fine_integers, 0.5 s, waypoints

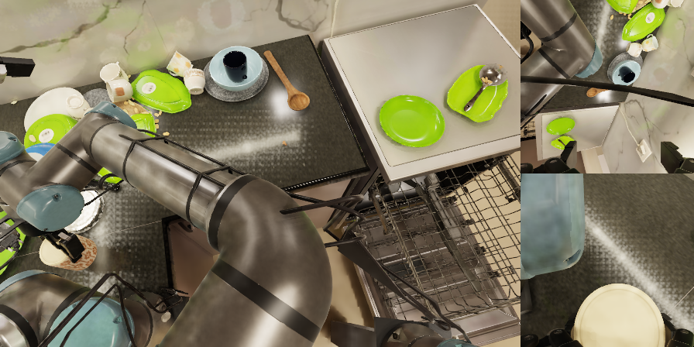R 143 498 108, -36 13 -92, 35 94 0, 79. L 320 302 560, 61 -39 -69, 76 55 36, 88. Camera 77 -10 771, 41 10 -91, 11 -99 -6
14301,49771,10826,-4845,-27117,-936,7938,32045,30232,55972,12091,19936,-308,8760

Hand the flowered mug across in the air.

27050,37900,19523,-5335,-24888,-2519,3911,32049,30227,55962,12091,19940,-309,8760
